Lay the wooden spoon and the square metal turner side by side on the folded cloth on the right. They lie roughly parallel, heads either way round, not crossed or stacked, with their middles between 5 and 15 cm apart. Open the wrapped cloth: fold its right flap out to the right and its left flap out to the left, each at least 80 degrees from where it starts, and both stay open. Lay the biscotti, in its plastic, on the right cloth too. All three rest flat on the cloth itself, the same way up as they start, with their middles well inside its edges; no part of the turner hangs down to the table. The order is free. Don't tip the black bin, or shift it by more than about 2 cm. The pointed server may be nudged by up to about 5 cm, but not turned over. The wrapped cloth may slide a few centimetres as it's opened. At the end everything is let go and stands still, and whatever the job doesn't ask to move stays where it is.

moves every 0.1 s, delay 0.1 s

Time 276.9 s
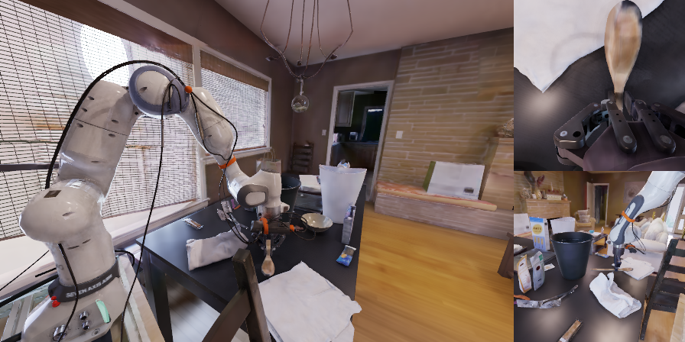C512 R517622400502600501401502514022e434479370

R532484423499536503490
R532491424499538503490
R534494425499539503490
R536497426499539503490
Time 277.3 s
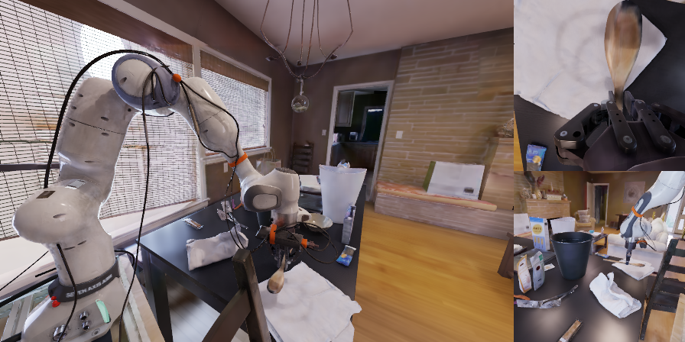C512 R527619375502600501413502549022e436478363

R536499430500538503490
R536500433500536503490
R531502445500533503490
R527503455499530503490
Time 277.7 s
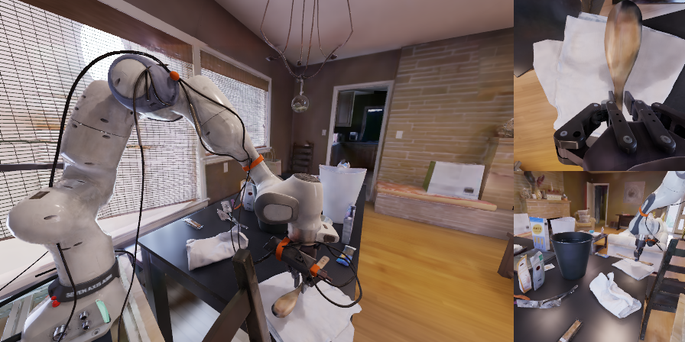C512 R536618353503600501436501577022e441481359

R522511467499522503490
R518517473499515503490
R512521483499509503490
R508523490499506503490
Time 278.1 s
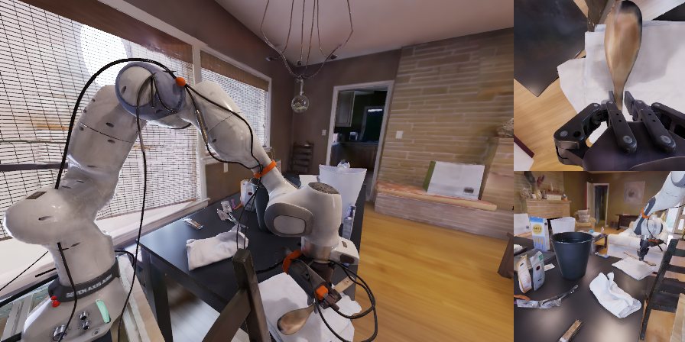C512 R541623344502600500451501587022e446486358

R506519496500504503490
R506515499500503502490
R506511500
R506508500
